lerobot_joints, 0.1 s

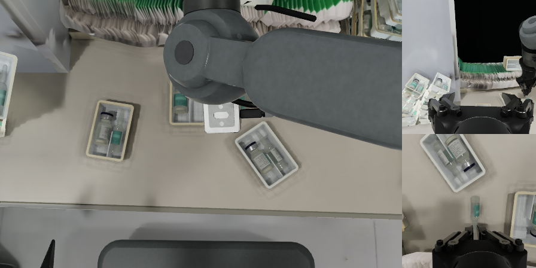R joints 13 75 -84 71 -35 17 -65, 547 -64 15, 26 -20 -94, -1 98 -21, 10. L joints 126 -75 -37 -136 -9 -2 1, 289 208 222, 94 -16 -30, -16 -99 0, 89. Camera 288 -3 714, 23 1 -97, 1 -100 -1
{"right_j1.pos": 13.0, "right_j2.pos": 74.9, "right_j3.pos": -83.9, "right_j4.pos": 71.2, "right_j5.pos": -35.5, "right_j6.pos": 16.7, "right_j7.pos": -64.9, "right_grip.pos": 11, "left_j1.pos": 126.2, "left_j2.pos": -75.0, "left_j3.pos": -36.6, "left_j4.pos": -136.0, "left_j5.pos": -8.7, "left_j6.pos": -1.6, "left_j7.pos": 1.1, "left_grip.pos": 100}

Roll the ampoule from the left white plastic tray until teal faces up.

{"right_j1.pos": 13.7, "right_j2.pos": 74.5, "right_j3.pos": -83.6, "right_j4.pos": 72.1, "right_j5.pos": -35.0, "right_j6.pos": 16.7, "right_j7.pos": -65.4, "right_grip.pos": 1, "left_j1.pos": 126.2, "left_j2.pos": -75.0, "left_j3.pos": -36.6, "left_j4.pos": -136.0, "left_j5.pos": -8.7, "left_j6.pos": -1.6, "left_j7.pos": 1.1, "left_grip.pos": 100}
